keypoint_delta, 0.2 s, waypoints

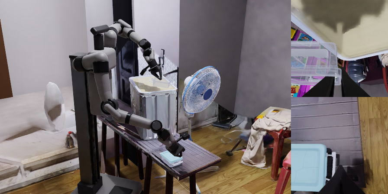R 202 900 1478, 46 82 34, 53 5 -84, 0. L 100 560 1905, 48 87 -15, 29 1 96, 9. Camera 993, 0 34 94, 100 0 0

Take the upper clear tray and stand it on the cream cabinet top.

R501500500499502499499501499 L483500559498500486502500503
